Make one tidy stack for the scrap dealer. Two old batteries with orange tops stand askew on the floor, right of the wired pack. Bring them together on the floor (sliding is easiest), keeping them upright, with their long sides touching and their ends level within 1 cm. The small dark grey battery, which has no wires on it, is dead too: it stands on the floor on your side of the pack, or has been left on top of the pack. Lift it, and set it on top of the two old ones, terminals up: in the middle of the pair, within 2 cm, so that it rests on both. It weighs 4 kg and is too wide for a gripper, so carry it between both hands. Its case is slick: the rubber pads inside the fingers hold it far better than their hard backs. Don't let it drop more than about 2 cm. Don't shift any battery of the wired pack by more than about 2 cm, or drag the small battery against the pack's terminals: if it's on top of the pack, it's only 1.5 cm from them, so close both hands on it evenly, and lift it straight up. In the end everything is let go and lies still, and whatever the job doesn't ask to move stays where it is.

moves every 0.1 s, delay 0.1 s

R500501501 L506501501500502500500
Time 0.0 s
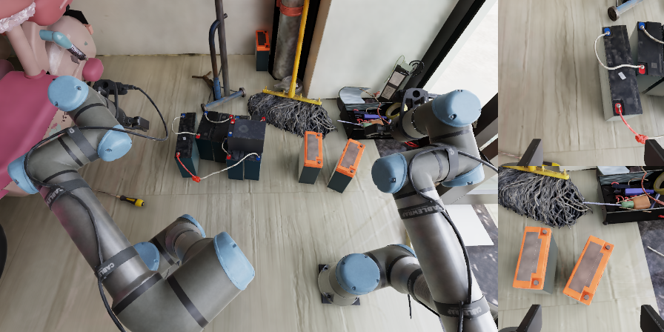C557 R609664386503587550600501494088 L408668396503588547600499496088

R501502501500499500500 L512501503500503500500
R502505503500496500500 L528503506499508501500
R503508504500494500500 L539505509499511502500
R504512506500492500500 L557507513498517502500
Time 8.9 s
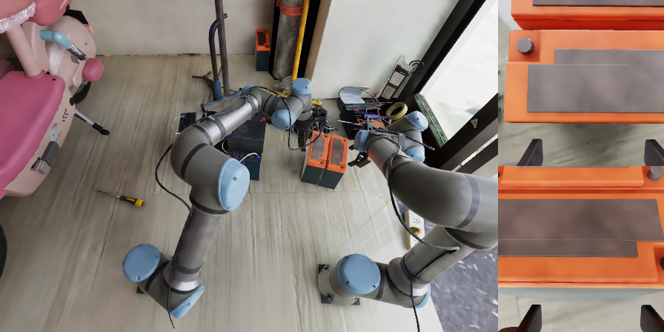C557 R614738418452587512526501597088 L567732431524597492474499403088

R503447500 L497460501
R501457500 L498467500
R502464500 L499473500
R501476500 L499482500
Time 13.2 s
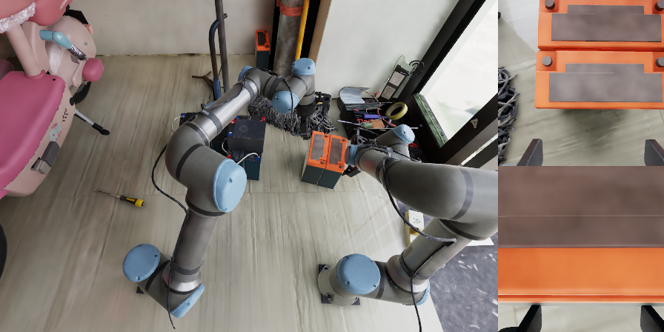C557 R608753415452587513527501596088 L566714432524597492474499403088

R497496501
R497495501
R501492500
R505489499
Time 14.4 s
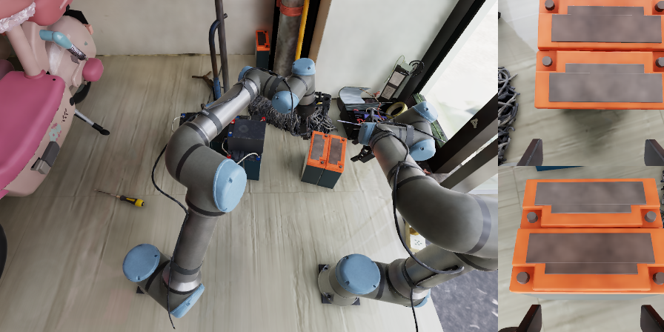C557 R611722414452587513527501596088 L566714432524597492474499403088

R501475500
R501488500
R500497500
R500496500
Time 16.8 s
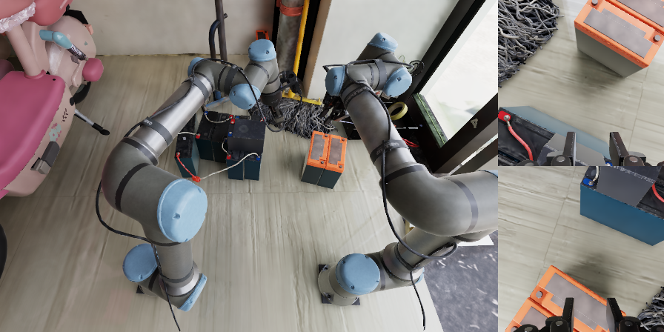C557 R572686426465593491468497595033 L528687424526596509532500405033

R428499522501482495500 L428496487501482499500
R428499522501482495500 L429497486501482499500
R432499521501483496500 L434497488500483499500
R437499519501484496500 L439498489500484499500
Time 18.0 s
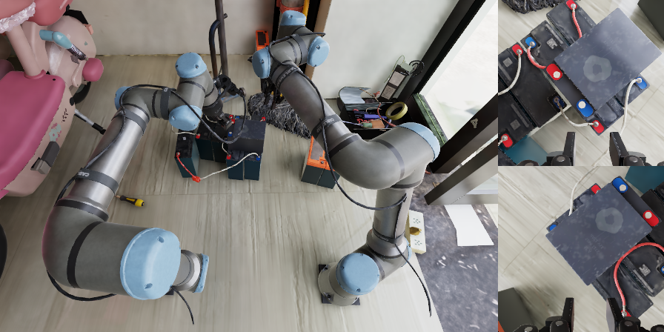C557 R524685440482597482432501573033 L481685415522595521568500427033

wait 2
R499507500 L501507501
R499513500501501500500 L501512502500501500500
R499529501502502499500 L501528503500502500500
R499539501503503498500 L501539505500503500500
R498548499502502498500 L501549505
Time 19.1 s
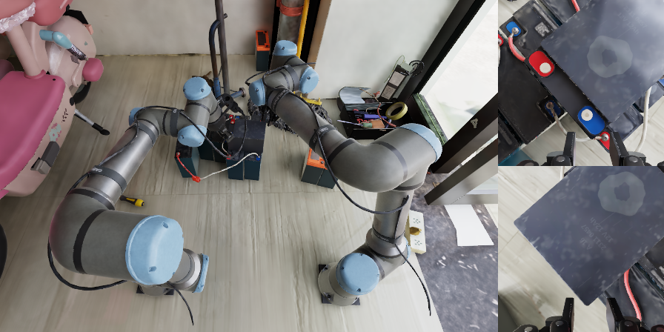C557 R523710440484598486434500575033 L482708418523595520566500425033

R496519497 L503519502
R496511497 L504510503
R497507497 L503507502
R498503499 L502503501
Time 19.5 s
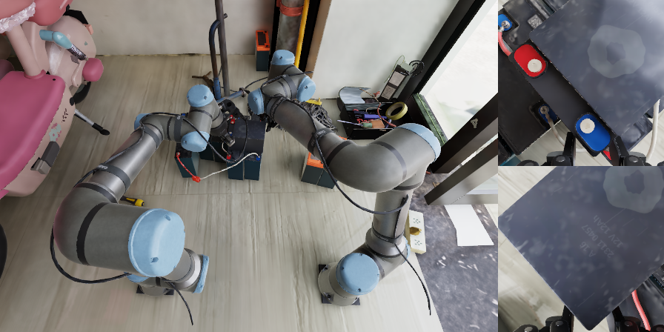C557 R521716439484598486434500575033 L483714419523595520566500425033

hold
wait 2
R499499500 L501500500
R498499499 L502500501
R497498498 L502499501
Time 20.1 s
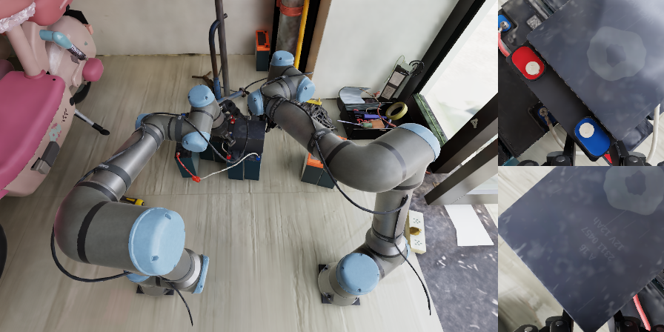C557 R521716439484598486434500575033 L483715419523595520566500425033

R497498498 L502498502
R497497498 L503496502
R496496498 L503496502
R496495498 L503495501
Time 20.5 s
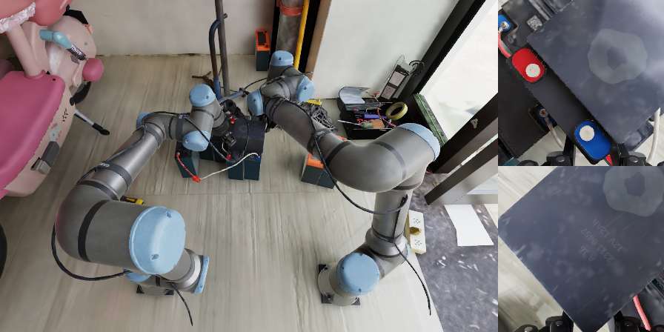C557 R521716438485598486434500575033 L484715419522595520566500425033

R496494498 L504494501
R496494499 L504493501
R496493499 L504493502
R496493499501500501490 L503493502502501499489
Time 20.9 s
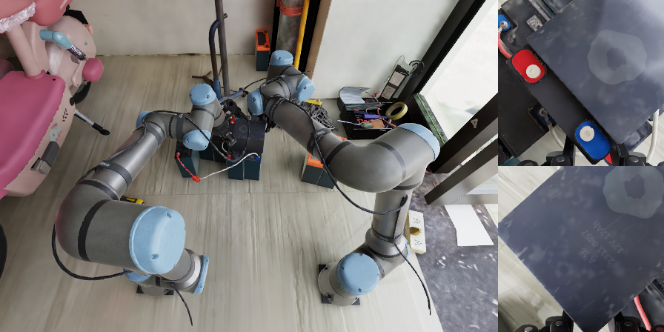C557 R521716438485598486434501575033 L484714419522596519566500425034

R496493499501500501490 L503493502502501499489
R496493499501500501490 L503493502502501499489
R495493499500500501491 L504492502
R495492499500500501491 L504491502
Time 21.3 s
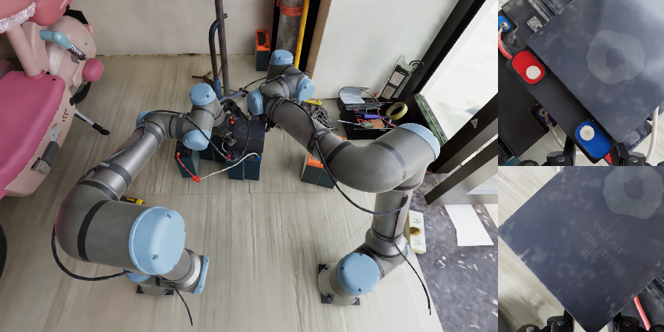C557 R521715438485598486435501576031 L484714419522596519566500425033

R495492499500499501491 L504490502
R495493498 L504491502
R495492498 L504490502
R495491498 L504489503
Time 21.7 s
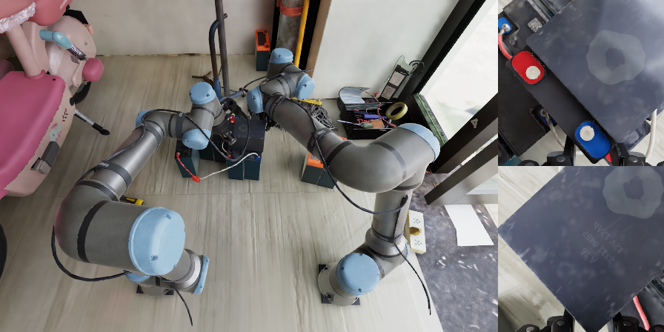C557 R521714438486598486435501576031 L484713419522596519566500425033

R494489499 L504487503
R495487499 L504485503
R495486498 L504484502
R495487498 L504486502
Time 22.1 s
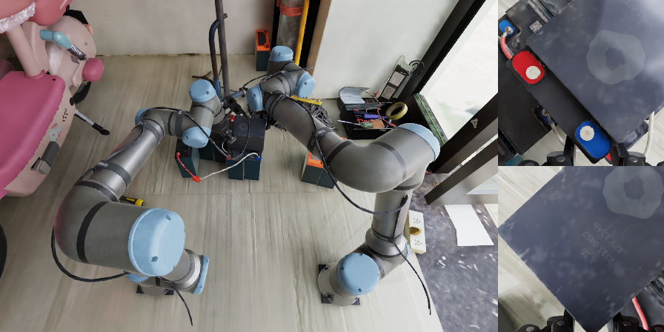C557 R521712438486598486434502576031 L484711419522596519566500425033

R495488498 L504487502
R495491498 L504490502
R495493498 L504492502
R495494498 L504493502
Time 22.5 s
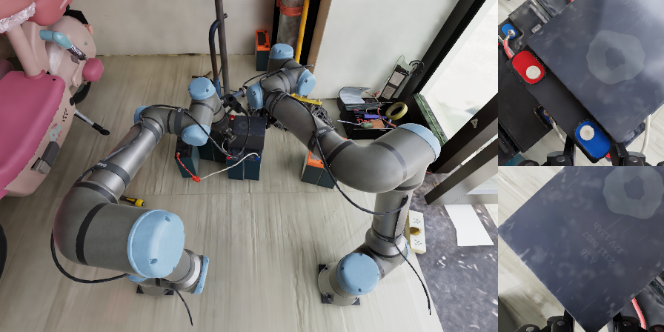C557 R521710438486598486434502576031 L484709419522596519566500425033

R495494498 L504493502
R495494498 L504493502
R495494498 L504493502
R495494498 L504493502
R495494498 L504493502
R495494498 L504493502
R495494498 L504493502
R495494498 L504493502
R495494498 L504493502
R495492498 L504491502
R495490498 L504489502
R495485498 L504484502
R496481498 L505480502
R499479498 L508478502
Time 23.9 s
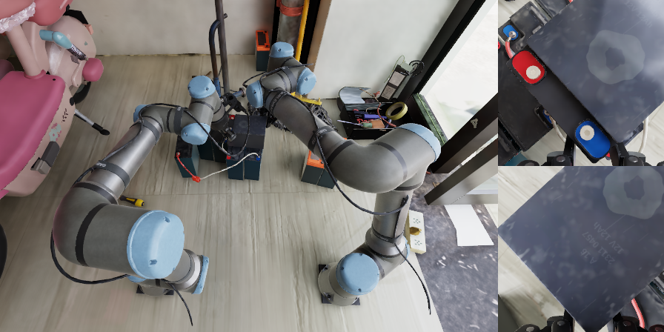C557 R521708438486598486434502576031 L484706419522596519566500425033

R502480498 L511479502
R506483497 L515482501
R509486497 L517485501
R508489497 L517488500
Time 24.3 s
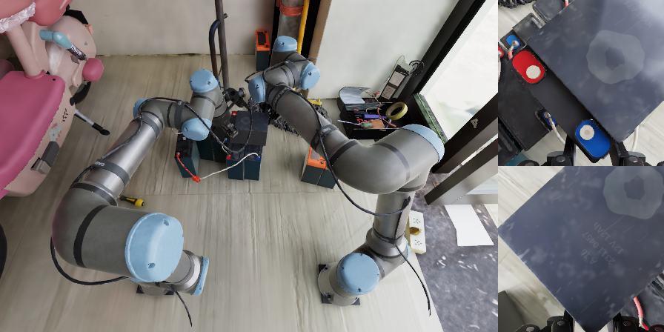C557 R524703438486598486434501575031 L487701419522596519566500425033

R509492497 L517492500
R510494496 L518494500
R513496496 L521495500
R512495497 L520495501
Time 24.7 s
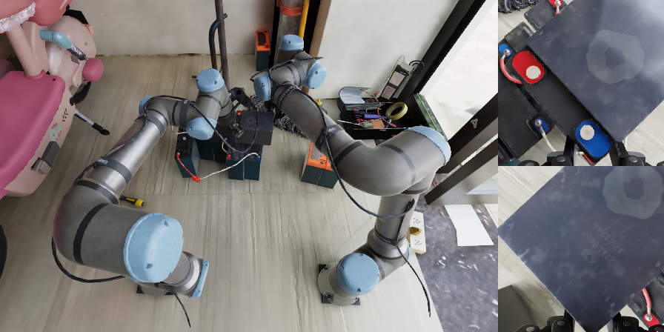C557 R529702437486598486434502575031 L492700418522596519566500425033

R506495498 L515494502
R506495498 L515495502
R508496497 L517495501
R513497496 L521495500
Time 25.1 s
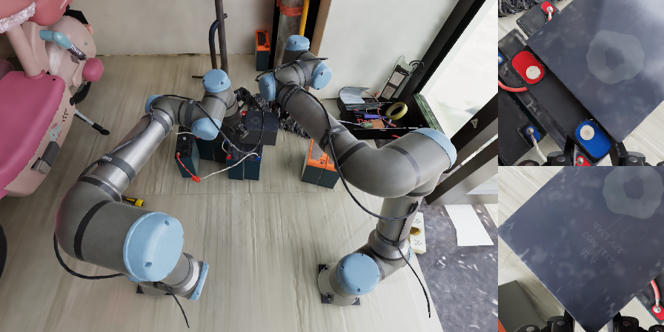C557 R533702437486598486434502575031 L496701418522596519566500425033

R512496497 L520495501
R512496497 L520495501
R512496498 L520495502
R512496497 L520495501
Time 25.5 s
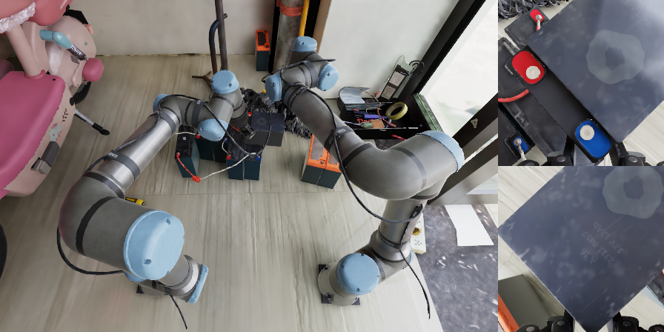C557 R539703437486598486434502575031 L502701417522596519566500425033

R512496497 L520495501
R512497497 L520495501
R512497497 L520495501
R512497497 L520495501
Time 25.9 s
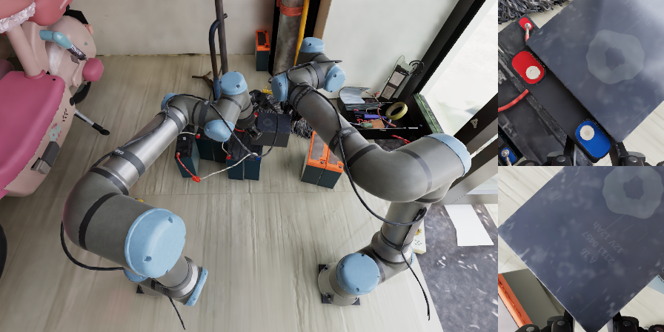C557 R545703436486598486434502575031 L508702417522596519566500425033

R512496497 L520495501
R513496497 L521495501
R513496497 L521495501
R512497497 L520495501
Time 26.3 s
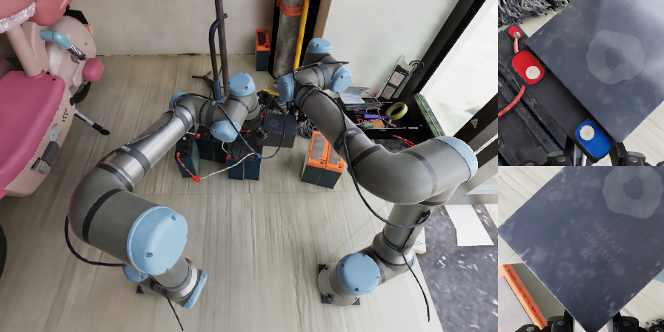C557 R551703435486598486434502575031 L514702416522596519566500425033

R512497497 L520495501
R512497497 L520495501
R513497497 L521495501
R512497497 L520495501
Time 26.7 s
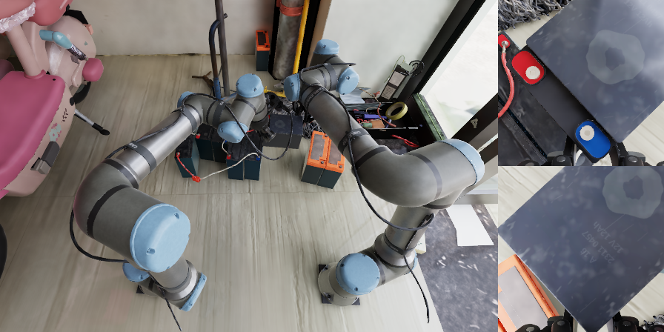C557 R557704435486598486434502575031 L520703416522596519566500425033

R512497497 L520495501
R512497497 L520495501
R512497498 L520495501
R512497497 L520494501
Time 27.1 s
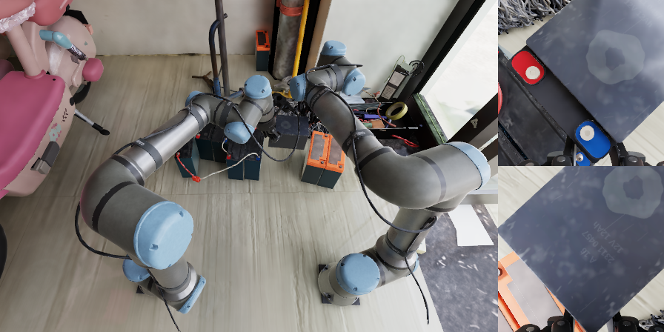C557 R563704434486598486434501575031 L525703415522596519566500425033

R512497497 L521494501
R513497497 L521495501
R512497497 L520495501
R512497497 L520495501
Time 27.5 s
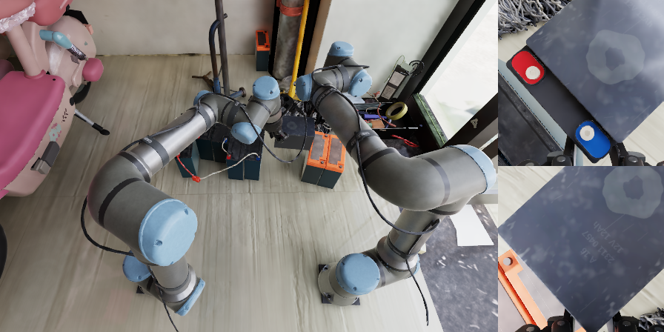C557 R569705434486598486434501575031 L531704415522596519566500425033

R513497497 L521494500
R513497497 L521495500
R512497497 L520495500
R512498497 L520495501
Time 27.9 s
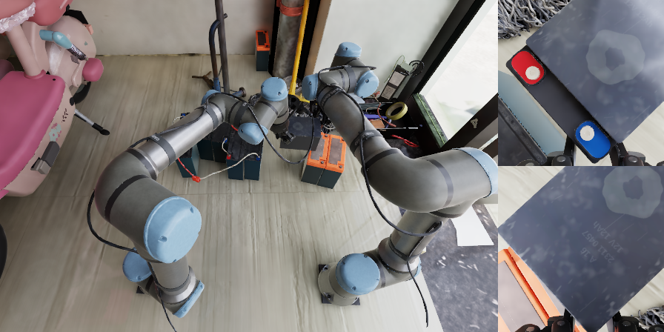C557 R575705433486598486434501575031 L537704414522596519566500425033

R513498497 L521494501
R513498497 L521494501
R512497496 L520494500
R512498496 L520494500
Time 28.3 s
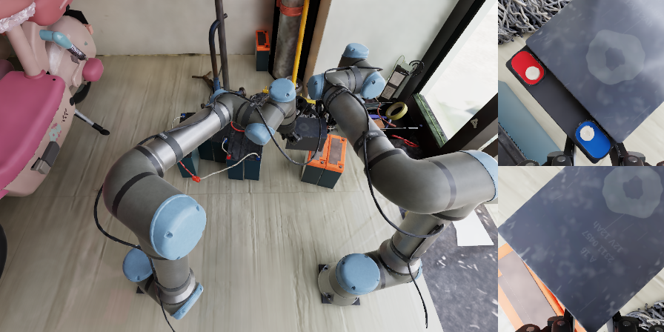C557 R581705433486598486434501575031 L543705414522596519566500425032

R513498496 L520494500
R513498497 L520495500
R513497497 L520494500
R513498497 L520495500
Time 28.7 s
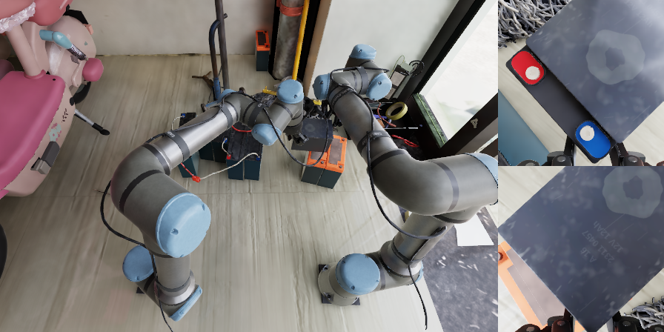C557 R586706432485598486434501575031 L549705413522596519566500425032

R513498497 L520495500
R512498497 L520495500
R513498497 L520494500
R513498496 L520495500
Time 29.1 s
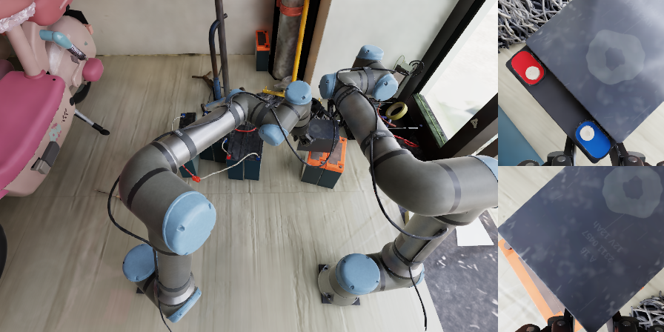C557 R592706432485598486434501575031 L555706412522596520566501425032

R513498496 L520495500
R510498497 L517495500
R508498497 L516494501
R508498497 L515495501
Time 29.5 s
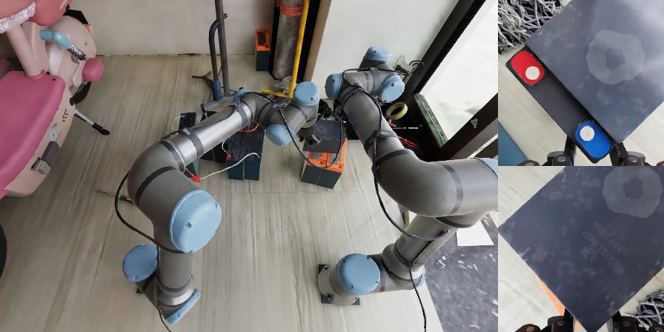C557 R598707431485598486434501575031 L560706412522596520566500425032

R508499497 L516495501
R507499497 L514495501
R506499498 L513494501
R504499498 L511494501
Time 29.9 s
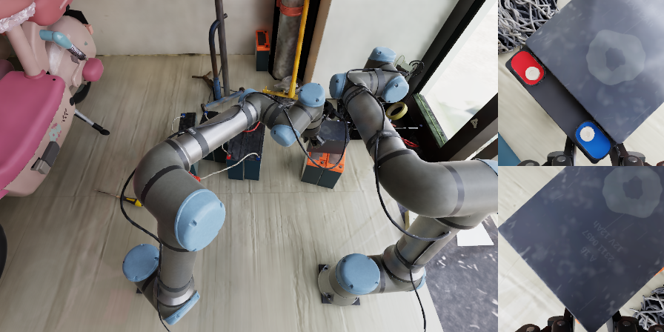C557 R602707430485598486434501575031 L564707411522596519566500425032

R503499498 L510494501
R502500498 L510495501
R503501498 L510496501
R502501498 L509496501
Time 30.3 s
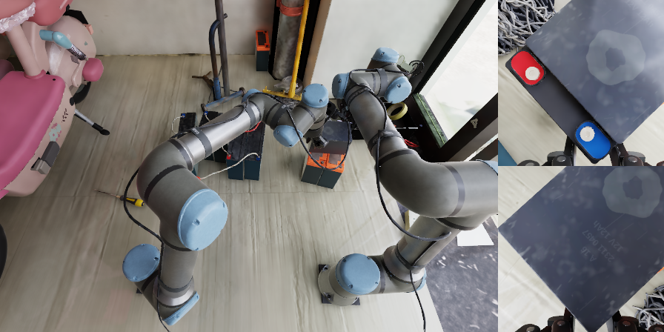C557 R604707430485598486434501575031 L567707411522596519566501425032

R502501499 L509495502
R501500499 L509495502
R501500499 L508495502
R500500498 L507494502
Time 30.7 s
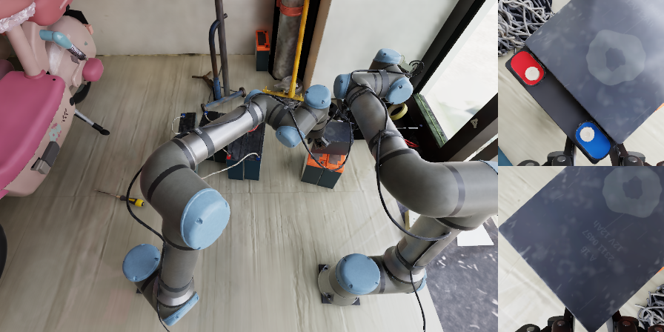C557 R606708430485598486434501575031 L568708411521596519566500425032

R500500499 L507494502
R499501499 L507495502
R499500498 L507494502
R499500498 L507494502
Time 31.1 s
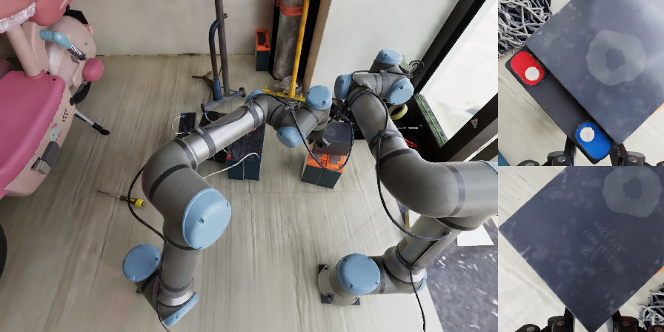C557 R607709430485598486434501575031 L569709411521596519566500425032

R499500498 L507494502
R499500499 L507494502
R499500499 L507494502
R499500499 L507494502
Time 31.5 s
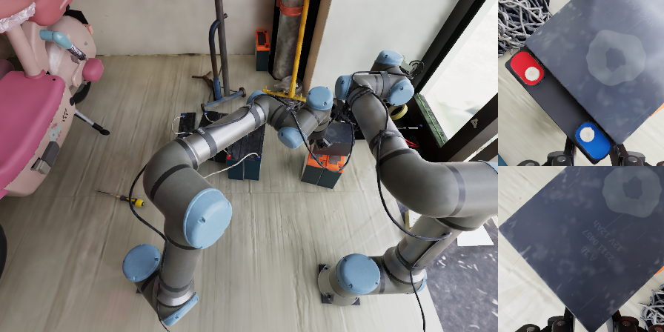C557 R608709430485598486434501575031 L570709411521596519566500425032

R499500499 L507494502
R499500499 L507494502
R499501499 L507494502
R499501499 L506494502
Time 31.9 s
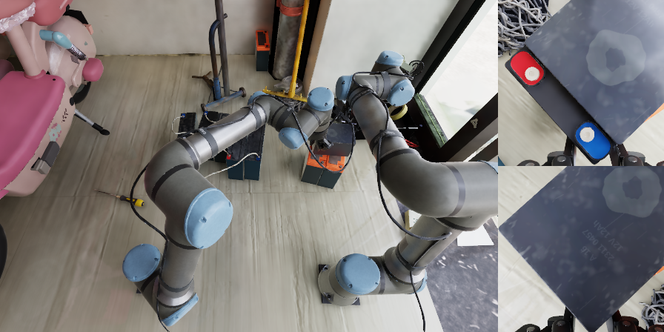C557 R608710430485598486434501575031 L571710411521596519566501425032

R498500499 L506494502
R497499499 L505493502
R497499499 L505493502
R497499499 L505493502
R497499499 L505493502
R497499499 L505493502
R497499499500500501470 L505493502
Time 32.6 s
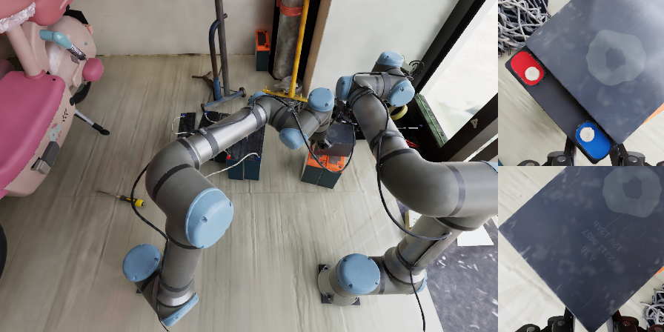C557 R609710430485598486434501575031 L571710411521596519566501425032

R497498499 L505492502
R497498499 L505492502
R497498499 L505492502
R496498499 L505492502
R496498499 L505492502
R496499499 L505493502
R497500498 L504494502
R497501498 L504495502
R497501498 L505496502
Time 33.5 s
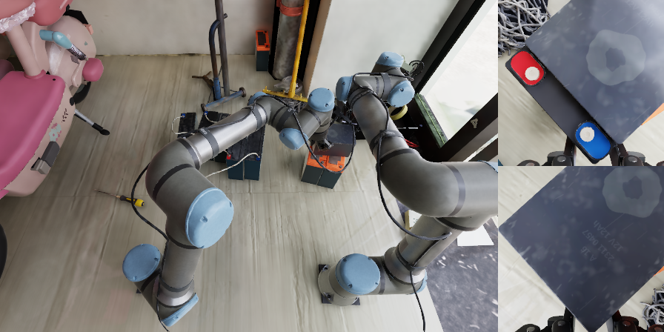C557 R609711430485598486434501575031 L571711411521596519566501425032

R497500499 L505494502
R497500499 L505495502
R496501499 L504495502
R496502498 L504496502
